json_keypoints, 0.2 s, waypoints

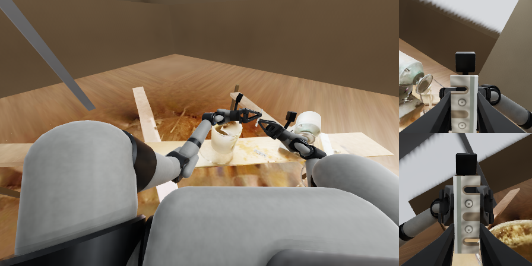R 488 -241 321, 46 84 29, 84 -31 -44, 27. L 507 -229 349, -22 -95 23, -84 30 44, 27. Base. Camera 63 58 679, 69 0 -72, 0 -100 0
{"right": {"points": [432.7, -341.7, 285.6, 468.3, -233.8, 330.8, 507.8, -248.4, 310.3]}, "left": {"points": [533.3, -115.5, 321.8, 487.5, -222.3, 359.6, 527.0, -236.3, 338.9]}, "base": [0.0, 0.0, 0.000]}

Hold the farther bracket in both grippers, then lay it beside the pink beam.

{"right": {"points": [432.7, -341.7, 285.6, 458.4, -230.1, 335.9, 517.7, -252.0, 305.2]}, "left": {"points": [533.1, -117.0, 323.6, 498.3, -227.7, 356.0, 515.2, -233.8, 347.2]}, "base": [0.0, 0.0, 0.001]}
